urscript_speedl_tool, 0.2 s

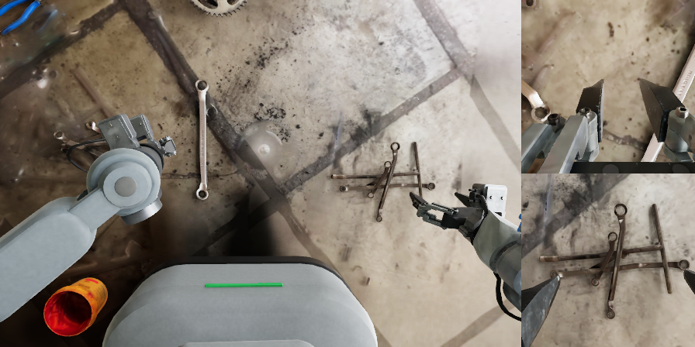R 410 584 -70, 1 93 36, 100 0 -1, 101. L -197 697 42, -10 97 24, 92 0 38, 30. Camera 789, 6 100 -4, 100 -6 0

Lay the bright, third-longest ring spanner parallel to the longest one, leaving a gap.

speedl(in_tool([0.000, 0.000, 0.000, 0.00, 0.00, 0.00]), a=5) # right
rq_move(0) # right
speedl(in_tool([0.069, -0.229, -0.006, 0.28, 0.04, -0.97]), a=5) # left
rq_move(179) # left
